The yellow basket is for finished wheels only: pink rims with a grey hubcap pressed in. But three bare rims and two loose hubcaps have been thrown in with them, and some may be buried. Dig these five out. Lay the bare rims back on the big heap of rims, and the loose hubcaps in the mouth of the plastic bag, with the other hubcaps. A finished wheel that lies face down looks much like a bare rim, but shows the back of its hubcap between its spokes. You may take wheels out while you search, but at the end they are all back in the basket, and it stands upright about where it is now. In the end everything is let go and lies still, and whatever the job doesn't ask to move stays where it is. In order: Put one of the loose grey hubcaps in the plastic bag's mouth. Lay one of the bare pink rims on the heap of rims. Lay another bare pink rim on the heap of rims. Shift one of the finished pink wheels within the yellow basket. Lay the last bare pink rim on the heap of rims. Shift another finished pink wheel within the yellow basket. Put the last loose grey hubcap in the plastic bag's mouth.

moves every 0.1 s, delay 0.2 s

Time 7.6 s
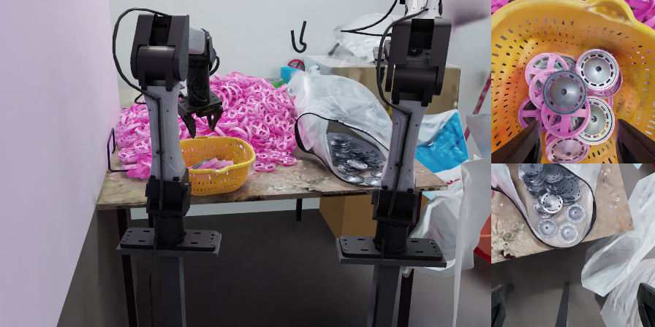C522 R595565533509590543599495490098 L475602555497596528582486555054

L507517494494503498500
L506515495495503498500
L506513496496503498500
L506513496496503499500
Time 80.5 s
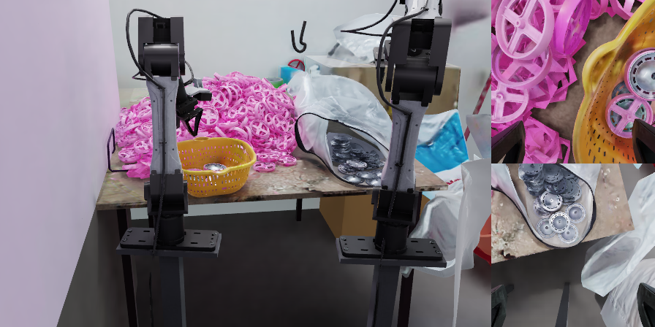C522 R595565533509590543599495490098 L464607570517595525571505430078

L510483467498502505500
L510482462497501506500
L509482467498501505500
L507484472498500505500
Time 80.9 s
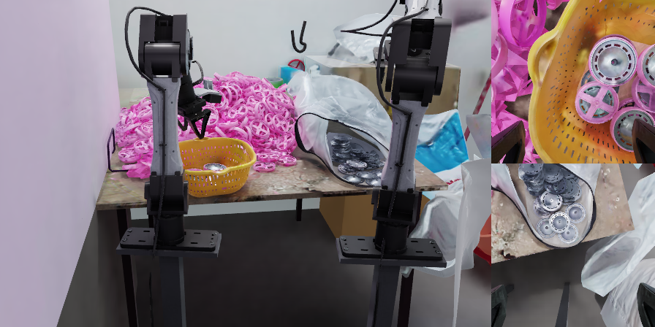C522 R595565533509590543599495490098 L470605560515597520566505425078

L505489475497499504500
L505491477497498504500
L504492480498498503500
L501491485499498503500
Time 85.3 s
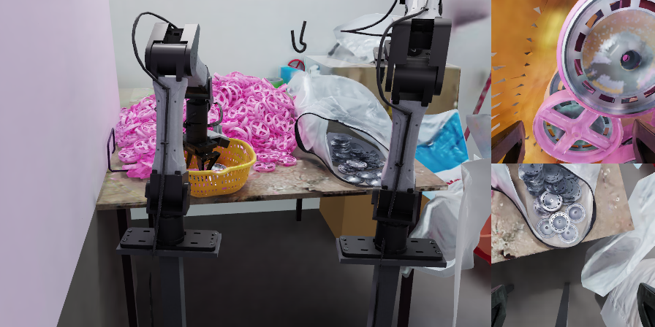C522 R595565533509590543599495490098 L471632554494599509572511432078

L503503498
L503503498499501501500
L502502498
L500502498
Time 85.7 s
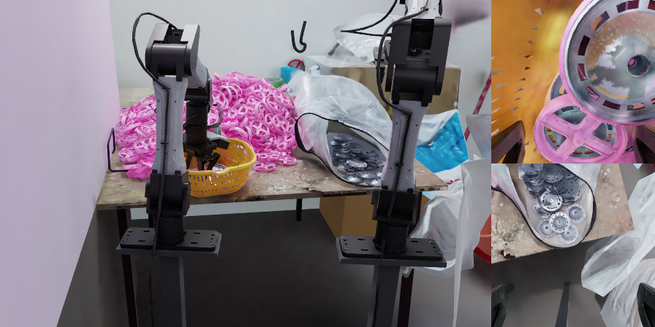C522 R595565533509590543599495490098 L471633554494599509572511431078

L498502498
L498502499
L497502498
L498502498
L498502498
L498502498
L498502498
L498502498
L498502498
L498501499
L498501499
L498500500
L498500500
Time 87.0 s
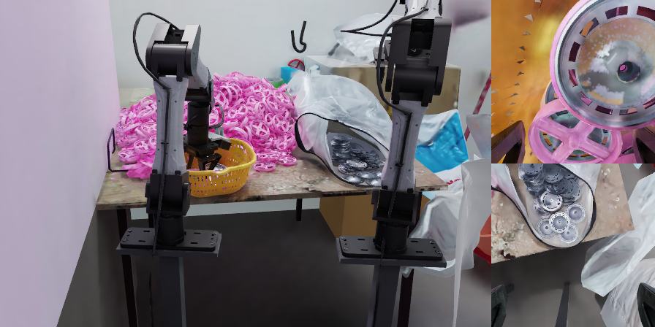C522 R595565533509590543599495490098 L472633554494599509571511431078

L498500500
L498500500
L498500500
L498500500
L498500500
hold
L499500500500499501480
L499500500500499501480
L499500500500500500489
L500500500500500500495
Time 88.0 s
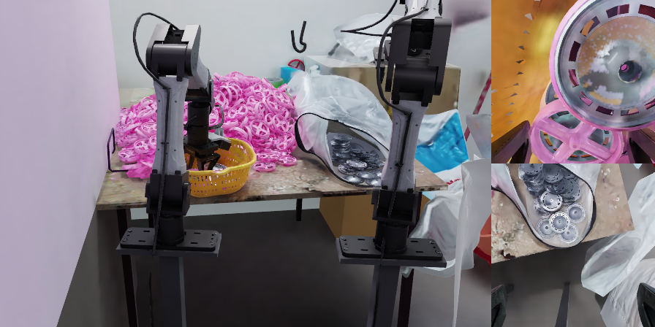C522 R595565533509590543599495490098 L472634554493599509571511431066

L500500500500500500495
L500500500500500500495
L499491499500500500505
L497482499
L503473499
L510463501
L523466505504505497500
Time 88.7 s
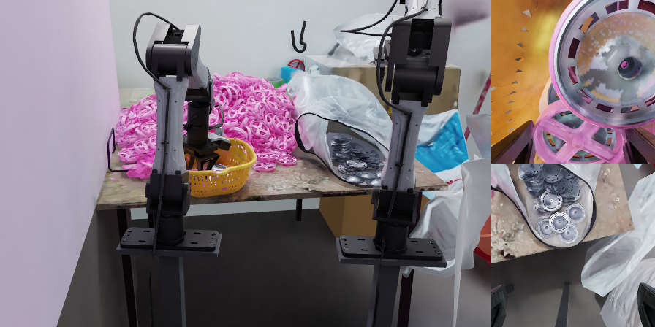C522 R595565533509590543599495490098 L472633553493599508571510431064

L533472505507509494500
L541480504508512492500
L544484506508514490500
L545480513511514489500
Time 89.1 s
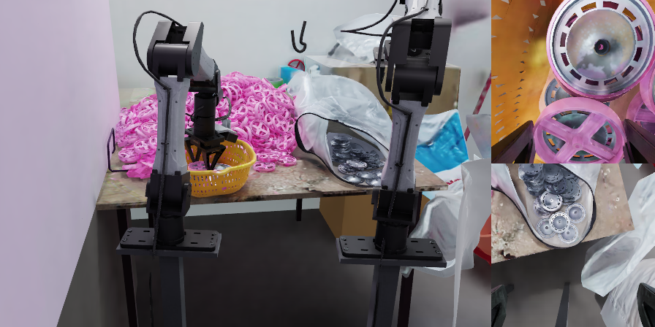C522 R595565533509590543599495490098 L478627554494599509567511427064

L544474518514514488500
L535472519514511489500
L528486514510507491500
L523502508505504494500
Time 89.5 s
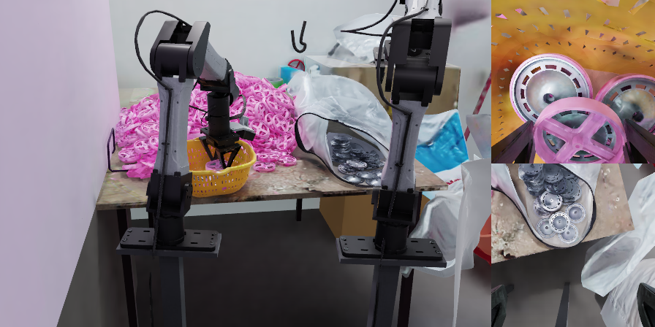C522 R595565533509590543599495490098 L488626554502599512559509420064

L518504505503502496500
L512504502501501496500
L507501501500500497514
L505499502501499497513
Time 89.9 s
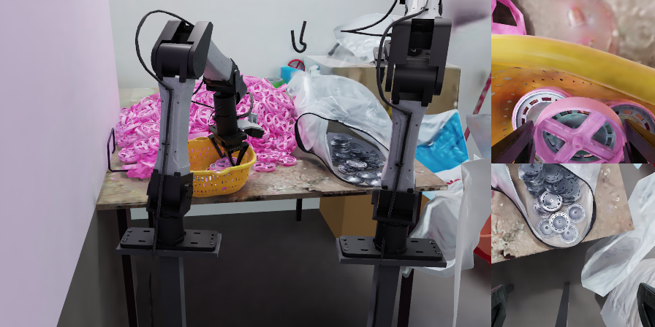C522 R595565533509590543599495490098 L495626555507598518554511416064

L505498502501499497508
L504499502501499497500
L504499502
L504499502
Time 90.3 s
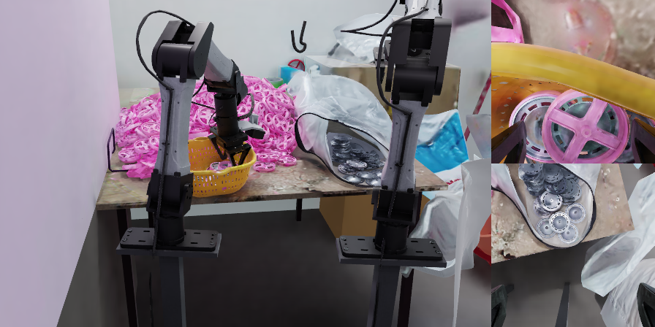C522 R595565533509590543599495490098 L495626555507598518554511416076

L503488500
L502478499
L490465496500496496500
L480452496500492495500
L471447497502488494500
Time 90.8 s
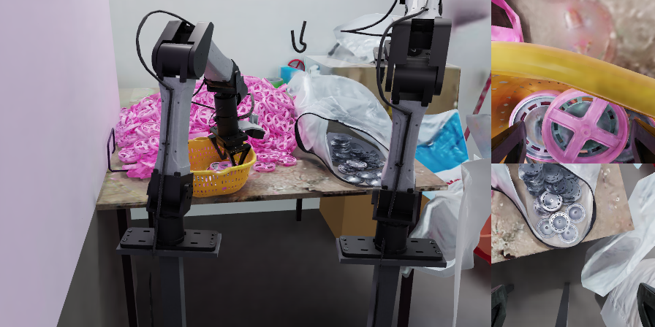C522 R595565533509590543599495490098 L495625555507598517554510416076

L467449498503487494500
L469455495502487494500
L470459495501487494500
L470461494502488494500
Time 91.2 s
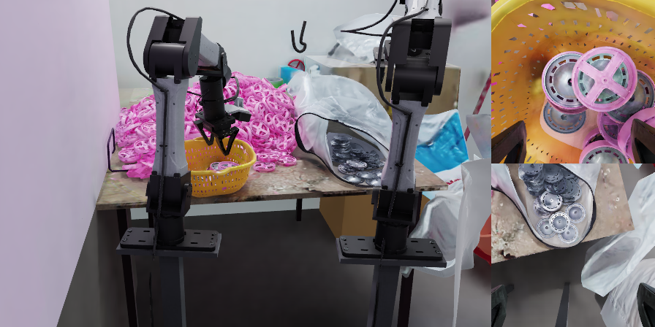C522 R595565533509590543599495490098 L485614555508598519563509423076

L468460493502489494500
L482473492501494495500
L496484494501499496500
L507494495500503497500
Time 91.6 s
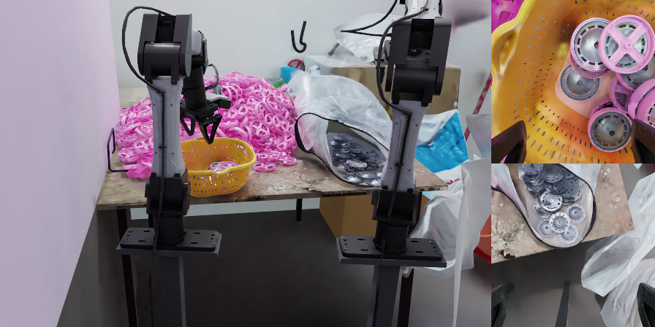C522 R595565533509590543599495490098 L475607555508598519573507432076

L510498496500504497500
L510500496500504497500
L509503496499503498500
L509505497498503498500
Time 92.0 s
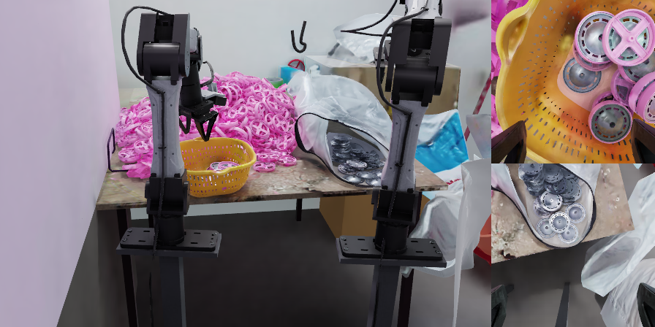C522 R595565533509590543599495490098 L473605554509598518575505434076

L508504498499503498500
L506503498499502498500
L505501498
L505499499
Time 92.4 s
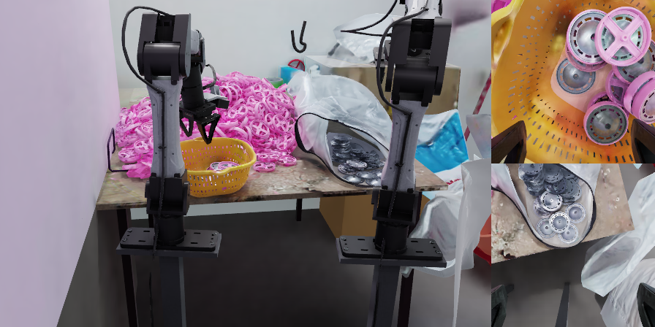C522 R595565533509590543599495490098 L474606553509598516574504433076

L505499499
L505499499
L504499500
L503498500
L503498500
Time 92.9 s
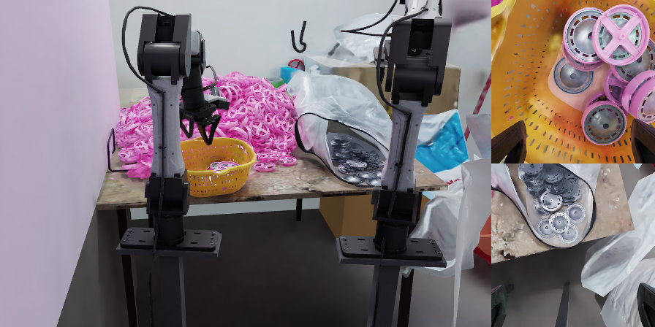C522 R595565533509590543599495490098 L475607552509598515574503432076

L503498500
L503498500
L503498500
L503498501
L502498501
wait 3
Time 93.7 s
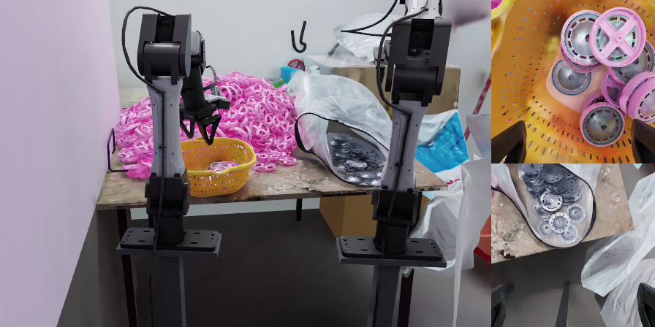C522 R595565533509590543599495490098 L475607552511598515573502432076

hold
L498512501499501501500
L496525501497501503500
L495539501496500504500
L495547502496500505500
L495538504498500505500
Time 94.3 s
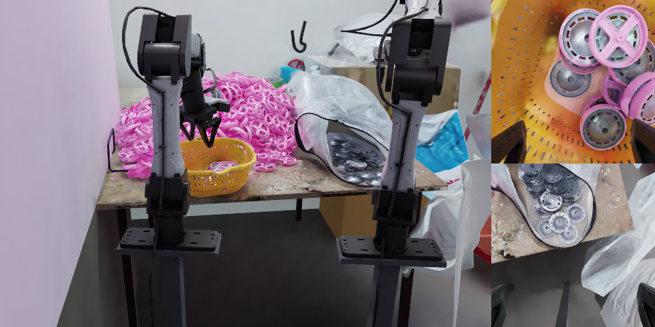C522 R595565533509590543599495490098 L475611552511599513573501431076

L496533508501500504500
L497529510502499503500
L497524508502499503500
L495523506501498504500
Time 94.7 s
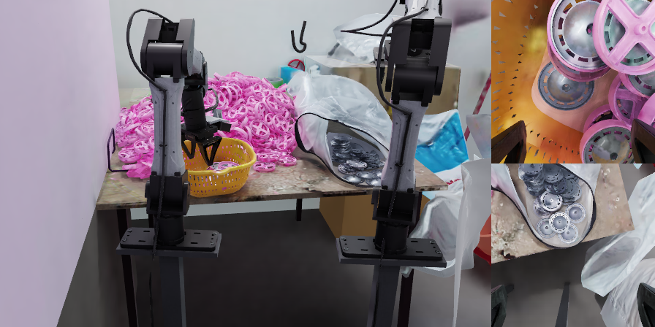C522 R595565533509590543599495490098 L475623552509599509572500431076

L493520506501497505500
L492519505501496505500
L495518503500496503500
L498515502500497501500
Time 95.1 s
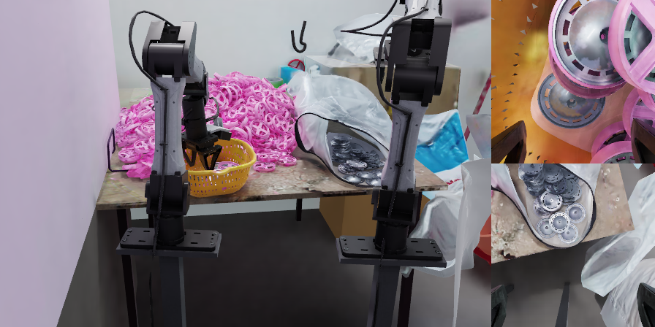C522 R595565533509590543599495490098 L475629553507599510572502430076

L500513502
L500511501
L501511500499497500500
L500512500499497500500
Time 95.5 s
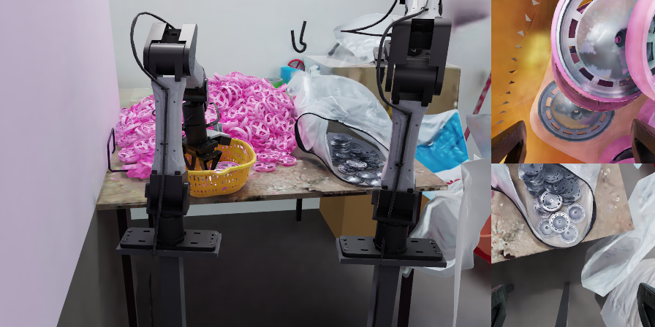C522 R595565533509590543599495490098 L475632553507599511572503431076

L499513500499496500500
L499512499498497500500
L500509499498498500500
L499507498499500501500
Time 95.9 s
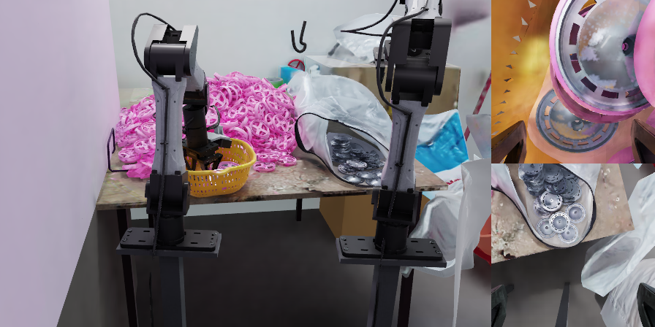C522 R595565533509590543599495490098 L475635554507599511573503431076

L499505498
L499504498
L499504498
L499503498
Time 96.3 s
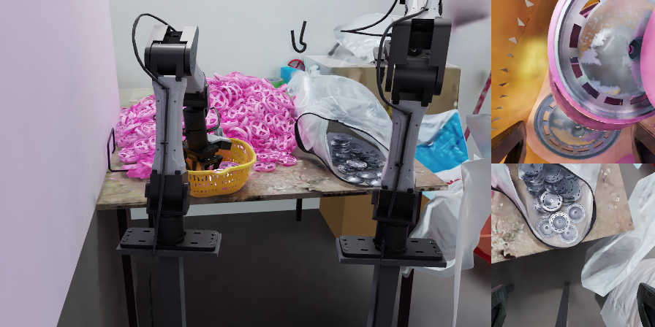C522 R595565533509590543599495490098 L475636554507599511573503431076

L499503498
L499503498
L499503498
L499503498
L499503498
L499503498
L498503498
L498503498
L498503498
L498503498
L498503498
L498503498
L498503498
L498502498
L498502499
L498502499
L498501499
L498502499
L498502499
L498501499
L498501499
L498502499499500500478
L499502499499500500478
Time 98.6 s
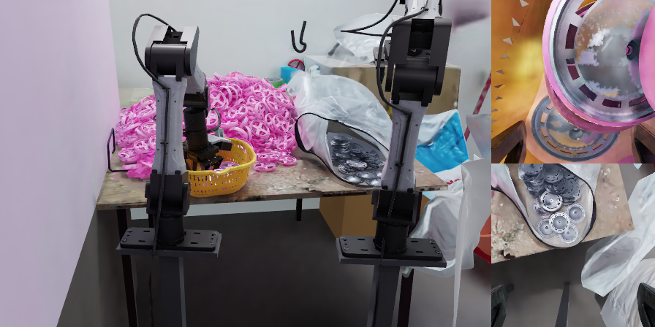C522 R595565533509590543599495490098 L475636554507599511572503431076

L498501500499500501488
L497501500
L497501501
L497501501
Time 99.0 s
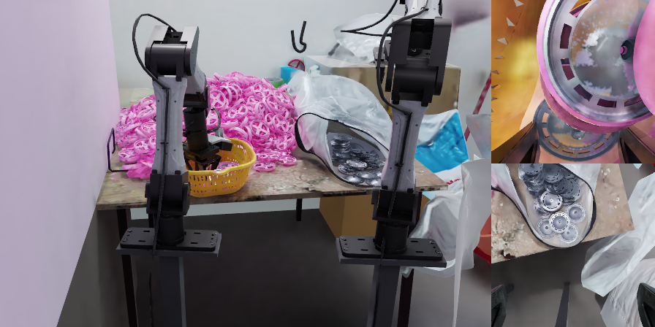C522 R595565533509590543599495490098 L476636554508599511572502431057

L493494498500499501507
L490488494
L490473493
L491457491
L491446495503499502500
L491440502505498502500
L490442504506497502500
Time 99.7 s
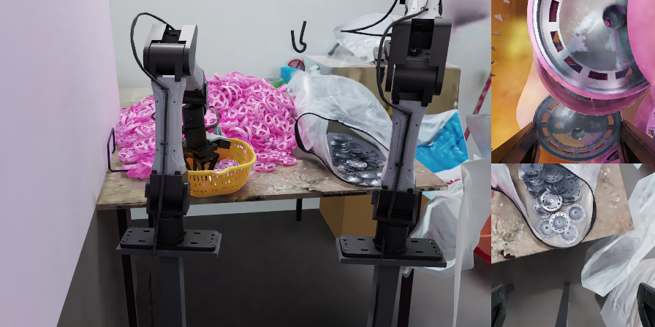C522 R595565533509590543599495490098 L474632551507599508573501431057

L489445502505495502500
L495445498504497502500
L501442495503498502500
L504459493501499501500
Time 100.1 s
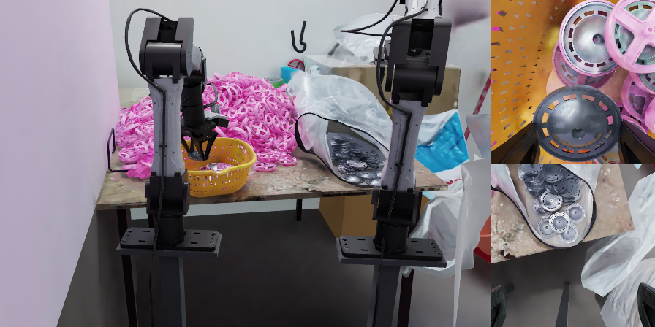C522 R595565533509590543599495490098 L473617553505599514573506432057

L503478492499500500500
L502494491
L501499494498500499500
L502501496498501499500
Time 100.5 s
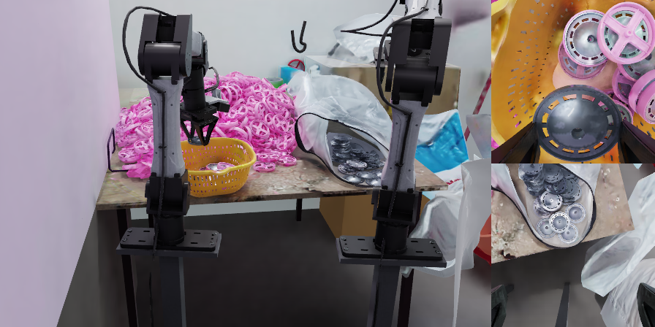C522 R595565533509590543599495490098 L474608552504599514573507432057

L503504495498501498500
L504506495497501498500
L504505496498501498500
L504502499
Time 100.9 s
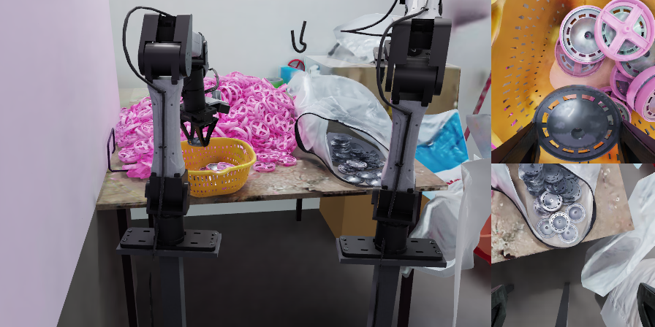C522 R595565533509590543599495490098 L474609551504599513573506432057

L503499500
L503498500
L503498500
L503498500
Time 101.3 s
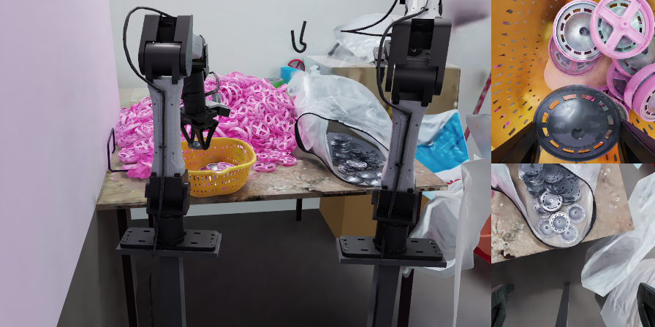C522 R595565533509590543599495490098 L474611551504599511573504432057

L503498500
L503498500
L502498500
L502498500
L501498500
L501498501
hold
